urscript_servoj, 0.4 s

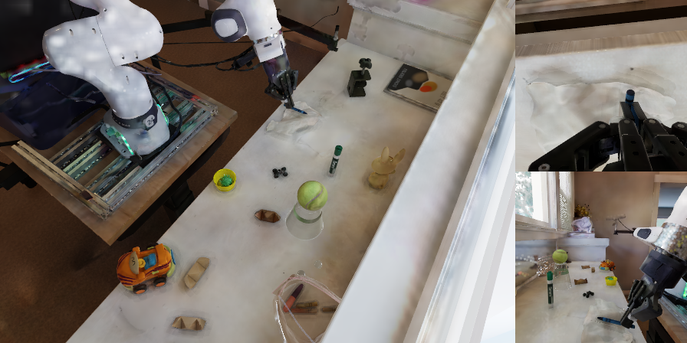R joints -33 -52 104 -153 69 157 20, 321 310 46, 46 -6 -89, 12 99 0, 6. Camera 665 -355 745, -33 47 -82, 82 57 0
servoj([-0.5693, -0.9066, 1.8224, -2.6656, 1.2124, 2.7342, 0.3570])
rq_move(237)

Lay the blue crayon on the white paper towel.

servoj([-0.5713, -0.9070, 1.8225, -2.6636, 1.2124, 2.7342, 0.3535])
rq_move(198)
